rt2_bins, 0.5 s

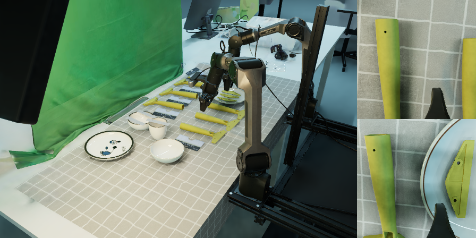R 336 -208 85, 4 8 -100, 13 -99 -8, 44. L 323 38 97, 26 -2 -96, 10 -99 5, 44. Camera -250 1087 746, 48 -71 -52, -83 -56 0

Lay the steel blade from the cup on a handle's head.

0 128 128 128 128 128 128 142 145 169 145 131 125 132 141
